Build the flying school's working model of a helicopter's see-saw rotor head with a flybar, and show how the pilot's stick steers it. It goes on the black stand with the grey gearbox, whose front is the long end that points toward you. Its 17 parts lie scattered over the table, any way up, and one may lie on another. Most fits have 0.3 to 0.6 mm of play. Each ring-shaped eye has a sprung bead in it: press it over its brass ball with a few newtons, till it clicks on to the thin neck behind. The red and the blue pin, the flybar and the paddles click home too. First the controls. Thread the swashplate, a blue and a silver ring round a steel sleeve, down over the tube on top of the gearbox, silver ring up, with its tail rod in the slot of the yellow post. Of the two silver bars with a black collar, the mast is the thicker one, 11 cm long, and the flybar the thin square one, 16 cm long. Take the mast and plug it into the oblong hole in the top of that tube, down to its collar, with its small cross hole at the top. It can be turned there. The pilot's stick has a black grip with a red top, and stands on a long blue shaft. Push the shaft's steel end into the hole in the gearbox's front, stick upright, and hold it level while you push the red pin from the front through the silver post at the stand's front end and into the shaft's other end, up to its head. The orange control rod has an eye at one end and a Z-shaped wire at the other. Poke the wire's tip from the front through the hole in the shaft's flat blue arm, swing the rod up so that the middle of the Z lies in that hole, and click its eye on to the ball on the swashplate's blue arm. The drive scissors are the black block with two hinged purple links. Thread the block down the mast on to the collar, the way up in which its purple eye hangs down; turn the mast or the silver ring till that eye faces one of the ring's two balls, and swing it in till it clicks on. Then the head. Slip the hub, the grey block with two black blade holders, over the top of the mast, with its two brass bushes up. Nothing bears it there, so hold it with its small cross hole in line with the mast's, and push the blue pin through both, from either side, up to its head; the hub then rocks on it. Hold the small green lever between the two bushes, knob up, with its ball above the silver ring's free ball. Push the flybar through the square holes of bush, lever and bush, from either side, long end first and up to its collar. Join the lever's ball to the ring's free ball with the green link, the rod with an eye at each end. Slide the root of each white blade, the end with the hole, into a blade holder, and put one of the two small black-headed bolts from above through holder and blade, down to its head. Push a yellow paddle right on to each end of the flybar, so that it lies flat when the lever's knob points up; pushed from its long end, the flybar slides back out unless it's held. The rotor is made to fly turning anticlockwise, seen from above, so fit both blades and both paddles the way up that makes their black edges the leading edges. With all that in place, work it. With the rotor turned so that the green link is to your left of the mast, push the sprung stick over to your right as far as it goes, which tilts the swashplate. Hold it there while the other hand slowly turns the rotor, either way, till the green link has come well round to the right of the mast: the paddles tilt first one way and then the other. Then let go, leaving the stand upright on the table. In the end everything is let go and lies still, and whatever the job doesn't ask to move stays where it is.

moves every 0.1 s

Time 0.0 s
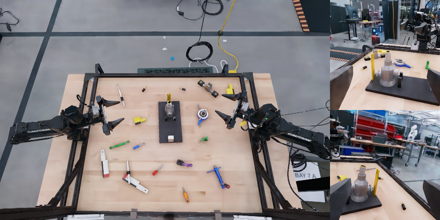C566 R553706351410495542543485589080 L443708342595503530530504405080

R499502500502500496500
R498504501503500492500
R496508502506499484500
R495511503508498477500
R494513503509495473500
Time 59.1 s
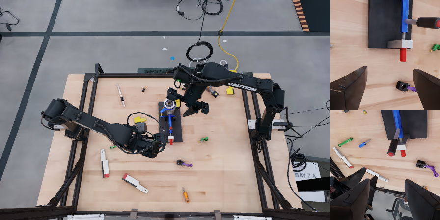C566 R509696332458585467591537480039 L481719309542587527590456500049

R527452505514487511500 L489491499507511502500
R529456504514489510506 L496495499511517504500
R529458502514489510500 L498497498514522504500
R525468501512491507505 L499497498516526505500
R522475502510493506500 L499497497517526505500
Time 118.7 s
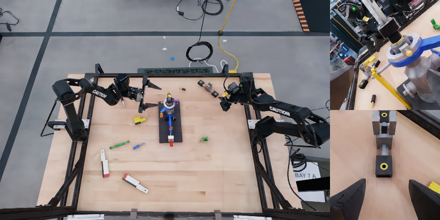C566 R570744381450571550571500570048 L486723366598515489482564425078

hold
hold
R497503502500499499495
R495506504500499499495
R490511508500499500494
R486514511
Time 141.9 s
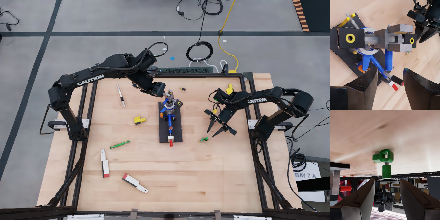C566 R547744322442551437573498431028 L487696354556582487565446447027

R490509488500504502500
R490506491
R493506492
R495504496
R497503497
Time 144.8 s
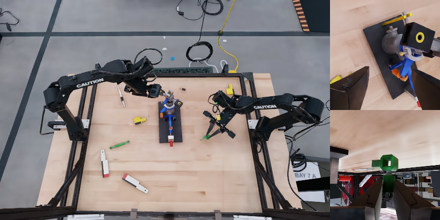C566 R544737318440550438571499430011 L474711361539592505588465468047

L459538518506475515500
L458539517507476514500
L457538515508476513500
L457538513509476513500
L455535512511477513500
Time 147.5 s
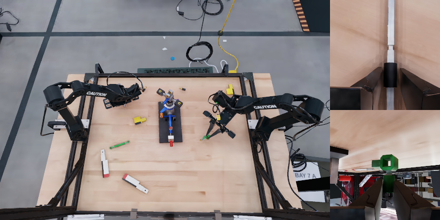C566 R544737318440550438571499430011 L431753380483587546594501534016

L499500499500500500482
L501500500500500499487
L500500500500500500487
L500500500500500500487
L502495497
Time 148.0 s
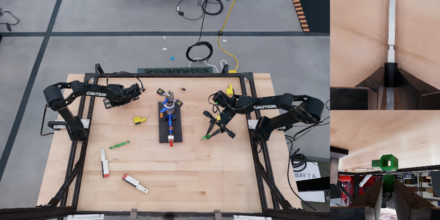C566 R544737318440550438571499430011 L431753380483587546594500534013

L502490495
L504482491
L504478488
L504481490
L503486493
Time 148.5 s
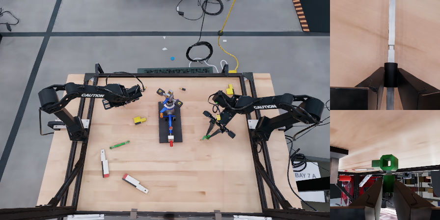C566 R544737318440550438571499430011 L433745375483587546594500534013

L502492497
L500497499
hold
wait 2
R495495503501500502490 L506495499501501500490
R491490506502499504490 L512490498502503499490
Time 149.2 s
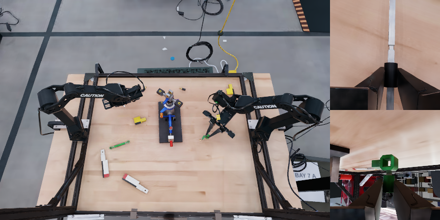C566 R543737319439550438571500430011 L434743374483587547594500533013

R481476511505498508490 L524480495505507498490
R474467515507498511490 L532473493507510498490
R471459518509498514490 L538465489509512497490
R472457519509498515490 L538463487509512496490
R475457517509498513490 L537462483509512496490
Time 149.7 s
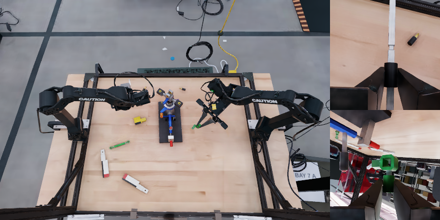C566 R530719327431544442571525434011 L451727369498580560599492514013

R478460515508498512490 L535462480508512495490
R481465514504500507490 L532462477508511495490
R482470513501502503490 L530462475508511495490
R480471516495505496490 L528463475507510494490
R478471519491507492490 L527465476506510494490
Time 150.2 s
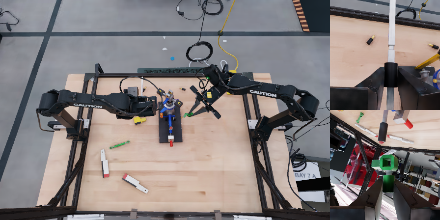C566 R519702335427541445568530433011 L467708357518571568598481494013

R475467523488510488490 L530466479506508492490
R474465524486511486490 L533467482505507491490
R477467523486512486490 L536467483504506489490
R480471520488511487490 L538466483504506487490
R484479516491508490490 L534468483504505488490
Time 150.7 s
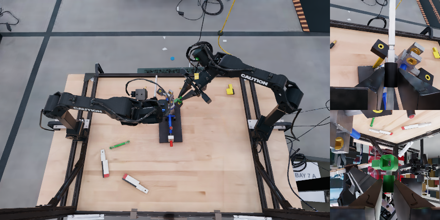C566 R507687346427546450557499418011 L484692348538560571592465481013

R488486512493506493490 L529471485503504489490
R487495513498506497490 L519481489501503493490
R485501515501506499490 L512488493501502496490
R481506519504506500490 L505496497
R479507521506507501490 L502498499
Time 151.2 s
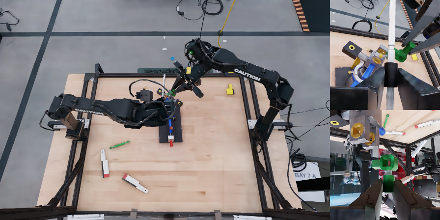C566 R499686354424549457548497412011 L491685344545554570587457477013

R484506517505506501490
R489504511503504500490
R494502505
R498500502
hold
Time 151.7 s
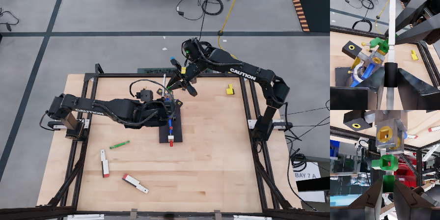C566 R495688358422551463544501410011 L491685344545555570587457477013

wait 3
R501500499500500501490
R501501499
R500502500
R500503500
R500505499
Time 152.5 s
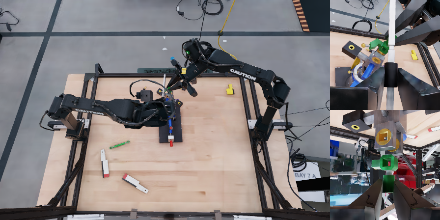C566 R495689358422551463544501410012 L491685344545554570587457477013

R500508500
R500508500
R500508499
R500506499
R501504500
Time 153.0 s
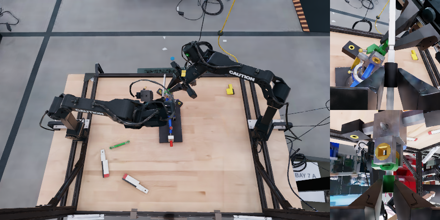C566 R495693358422551463544501410012 L491685344545554570587457477013

R501504500
R500505500
R500504500
R500503500
R500503499
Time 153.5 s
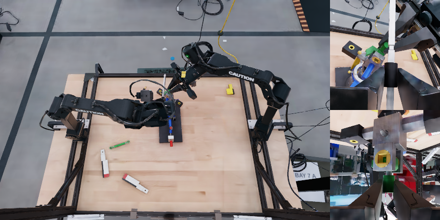C566 R496694358422551463544501410012 L491685344545554570587457477013

R500502499
hold
hold
hold
hold
R501500500498501501490 L497502495499502503490
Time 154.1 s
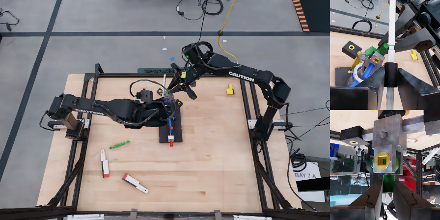C566 R496695358422550463544501410012 L491685344545555570588458476013

R500500500497502502490 L495503491498504506490
R500500500 L490505481496509511490
L486507474494513515490
L482507472493513517490
L481505473494512516490
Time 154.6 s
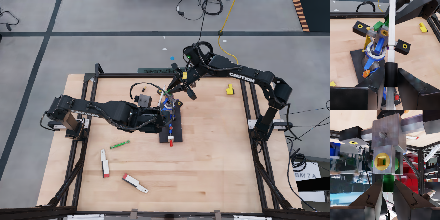C566 R496695358421548463542499409012 L486687334543568559590473465013

L485506481496510513490
L489508489497509511490
L493513498498509511490
L494518503498510512490
L495522507499511513490
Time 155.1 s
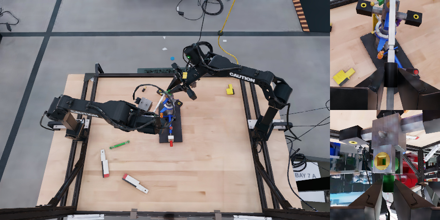C566 R496695358421548463542500409012 L480694330535581548586492450013

L495524507499511513490
L496519506499509510490
L498513504498506507490
L499505502499503503490
hold
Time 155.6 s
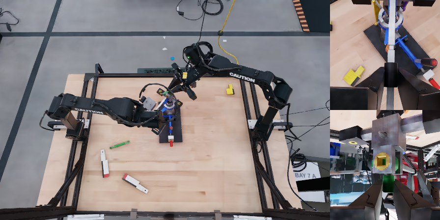C566 R496695358421548463542500409012 L478700333529586542580503440013

hold
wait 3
L501499500500500499490
L501499501
L501500503
L503500504
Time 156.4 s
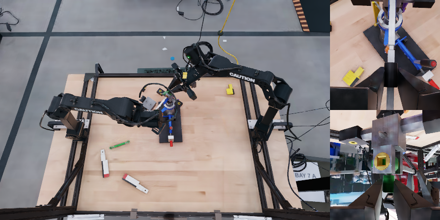C566 R496695358421548463542500409012 L479700333530585543580502441013

L505499506
L505500504
L504500504
L503500504
L504499504
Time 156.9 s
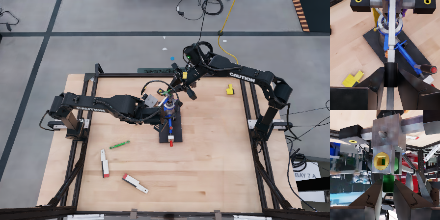C566 R496695358421548463542499409012 L480700335530585543580502441013

L503500503
L503500502
L503500503
L502500503
L501500501
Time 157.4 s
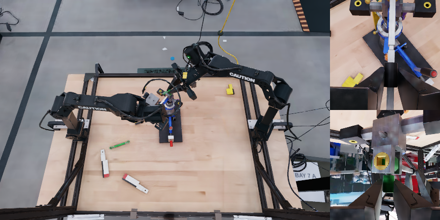C566 R496695358420548463542500409012 L481700337530585542580502440013

hold
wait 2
L502500502
R500499501499500499490 L503500505499501499490
L504500505
L503500503
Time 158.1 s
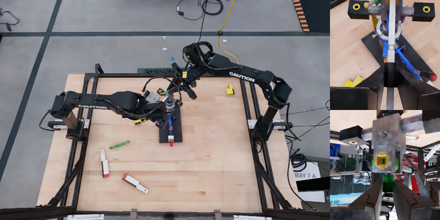C566 R496694358421549463542499409012 L483700338531586541580500440013

L502500502
L503500503
L503500504500500499490
L503501504
L502501502
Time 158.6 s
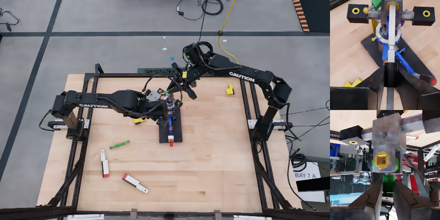C566 R496694358421549463542499409012 L484700340532585541580500440013

hold
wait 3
R499500500500500500517
R499500500500500500517
R500500500500500500514
hold
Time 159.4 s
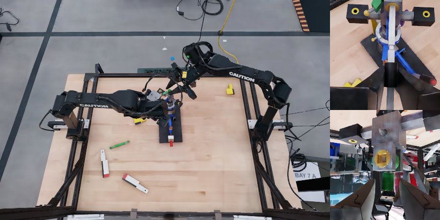C566 R495694358421548463542499409027 L484700340532585541580500440013

hold
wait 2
R508496503 L501500501
R517491508 L502500503
R521489509 L504500505
R521488509 L505500507
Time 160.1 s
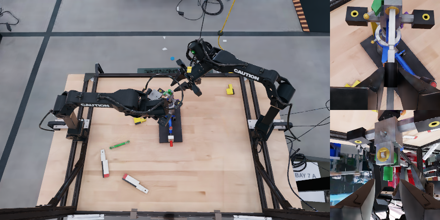C566 R502691361421549463542498409027 L485700341532585541580500440013

R512492505 L506499509
R504497501 L507499509
L507499509
L507500510
L508499510
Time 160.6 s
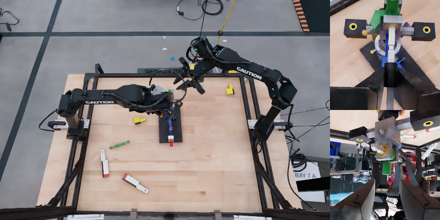C566 R504690362421548463542499409027 L488700346531586541580500440013

L508499510
L507499509
L507499509
L507499509
L506499509
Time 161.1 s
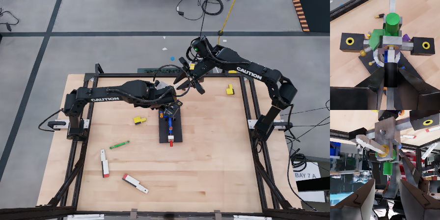C566 R504690362421548463542498409027 L492700350531586541580500440013

L504499507
L503499505
L503499504
L504499504
L503499505
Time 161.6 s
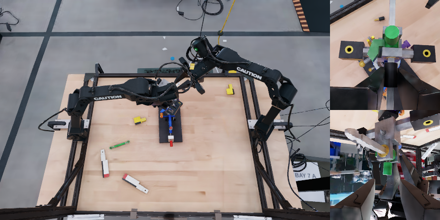C566 R504690362421548463542499409027 L494700352531586541580500440013

L502499504
L502500503
L502499502
hold
hold
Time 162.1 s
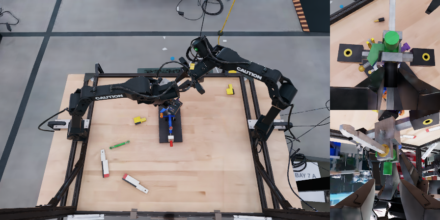C566 R504690362421548463542499409027 L494700353531586541580500440013

hold
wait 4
L499501501501500500517
L500500501501500500517
L500500501501500500514
hold
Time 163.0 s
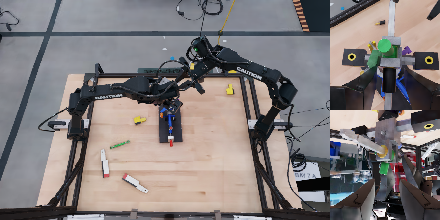C566 R504690362421548463542498409027 L494700354532585542580500440029

hold
hold
hold
L498496497
L497491495
L495484491
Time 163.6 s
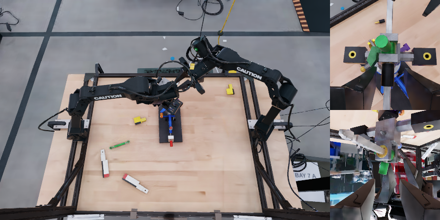C566 R504690362421548463542498409027 L494698352531585542579500439029

L493481489499500500500
L492486488498501501500
L492493487498502501500
L489505482497505503506
L485514478497507505506
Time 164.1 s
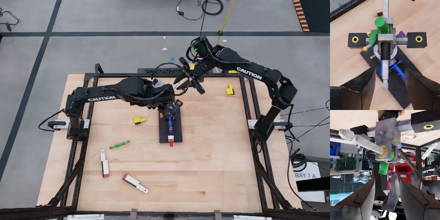C566 R504690362421548463542498409027 L489694345531588537577500436032

L478523472495510507506
L474528467494512508500
L468532466494512508500
L465533467494512509500
L462533470494512509505
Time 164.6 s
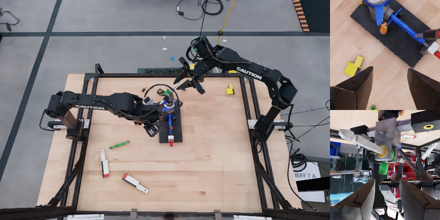C566 R504690362421548463542498409027 L474709329523595522562503422037

L460533472494512509505
L459533475494511508506
L458533477494511508500
L456532479495510508500
L454532481495510508500
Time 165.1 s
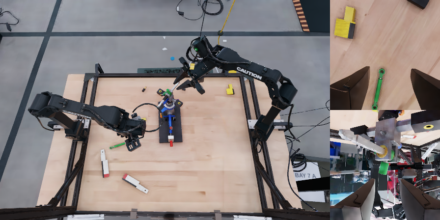C566 R504690362421548463542498409027 L452724318513599510546503411044

L453532484495510508505
L454533487495509508505
L457529490496508507500
L461526492496507506500
L473517494497506504500
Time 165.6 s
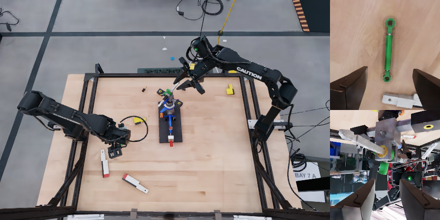C566 R504690362421548463542498409027 L432737313502600502534501406048

L484511497498504503500
L494504499
L498502499
hold
hold
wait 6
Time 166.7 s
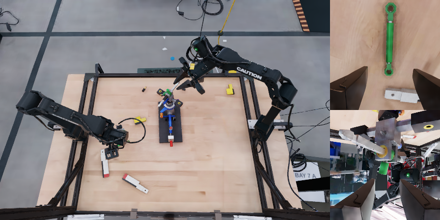C566 R504690362421548463542498409027 L428740312499600500531500405048

L501506500500500500480
L501513500500499501480
L501522500500500502485
L502528500499500503495
L502525500
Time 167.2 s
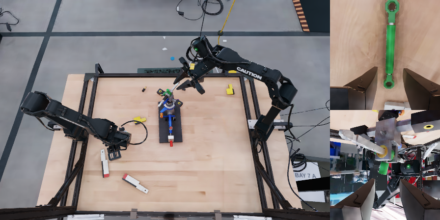C566 R504690362421548463542498409027 L429748312497600499531500405027

L501519500
L500511500
L499507500
L500503500500500500474
L500501500500500500474
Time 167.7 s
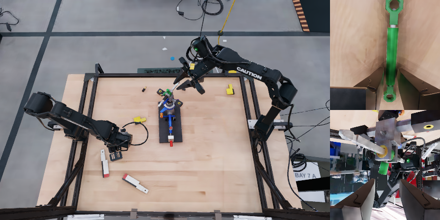C566 R504690362421548463542498409027 L429753312497600499531500405012

L500501500500500500485
L500501500500500500492
L499501500500500500492
L500501500500500500492
L500495500
L499489500
L501480500
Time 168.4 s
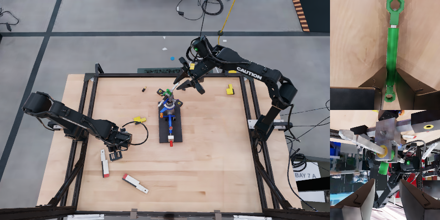C566 R504690362421548463542498409027 L429751312498600499531499405009

L501475500
L501477500
L500483500
L501491500
L500497500
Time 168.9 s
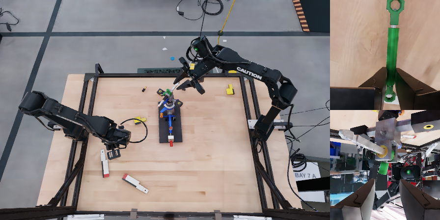C566 R504690362421548463542498409027 L429743312497600499531500405009

hold
hold
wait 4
R500500500500500500540 L508502500498500497492
R500499500500500500540 L517504500495499494492
R500500500500500500539 L532506502490499486492
